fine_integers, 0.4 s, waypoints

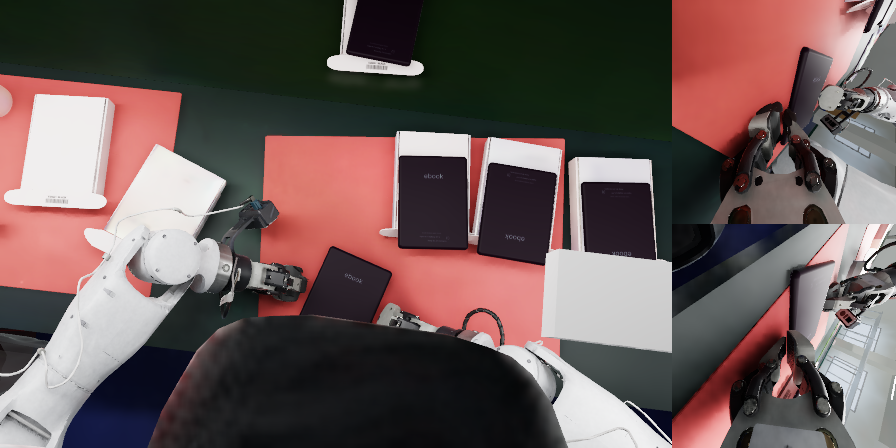R 216 -73 9, 23 76 -61, 18 58 80, 0. L 257 69 10, -1 -77 -64, 0 -64 77, 0. Camera 184 0 1004, 18 2 -98, 12 -99 0
21565,-7307,933,4012,26729,13238,0,25665,6891,961,22692,-60,-97,0

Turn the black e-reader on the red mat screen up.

21565,-7307,1133,4008,26726,13249,0,25665,6891,1161,22717,-23,-70,0
